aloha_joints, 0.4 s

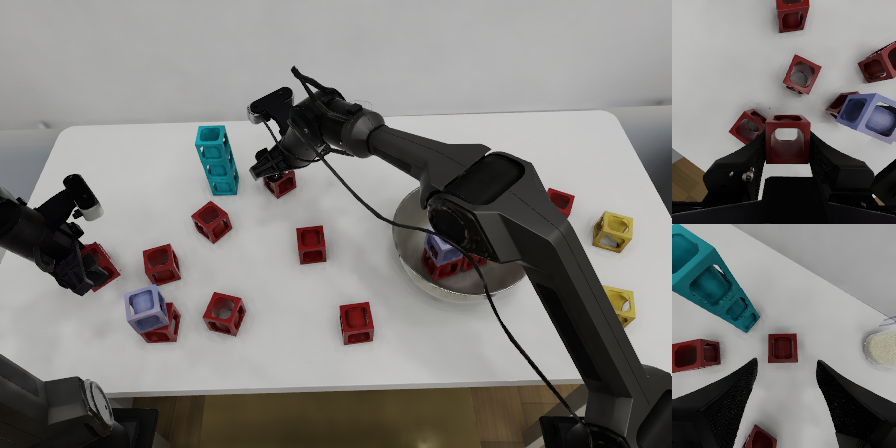R joints 44 141 -121 -4 44 9, 458 101 85, 43 33 -84, 60 -80 0, 68. L joints 30 91 -42 -23 44 92, 247 377 83, 17 -19 -97, -74 -68 0, 44. Camera -123 0 695, 59 2 -81, 1 -100 -2
[0.524, 1.595, -0.727, -0.393, 0.766, 1.605, 0.44, 0.759, 2.463, -2.107, -0.066, 0.766, 0.156, 0.68]

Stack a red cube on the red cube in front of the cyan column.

[0.331, 1.666, -0.920, -0.351, 0.857, 1.444, 0.20, 0.889, 2.317, -1.821, -0.367, 0.741, 0.685, 0.68]
